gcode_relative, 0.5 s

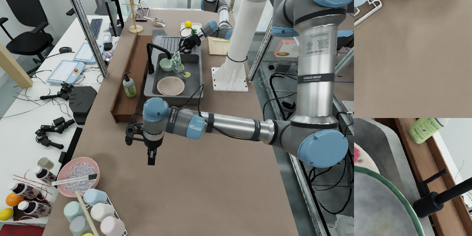R 411 -46 207, 81 34 -48, 58 -34 74, 7. L 493 788 275, 13 2 -99, 3 -100 -1, 87. Camera 378 1117 1003, 2 -58 -81, -100 -4 1

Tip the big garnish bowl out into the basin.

T1 G91 G1 X-9.9 Y10.9 Z5.8 A-6.7 B-9.8 C8.6 S0.0
